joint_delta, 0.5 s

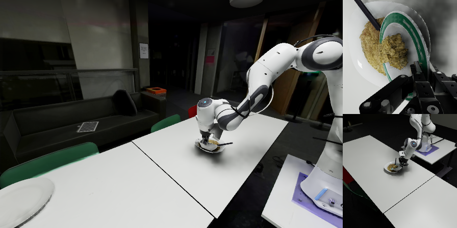R joints 8 24 13 -121 -42 134 39, 544 127 102, 10 -39 -91, -21 89 -41, 12. Camera 154 828 609, 67 -64 -38, -68 -73 3

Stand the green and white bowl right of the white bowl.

R498497499492500516503488
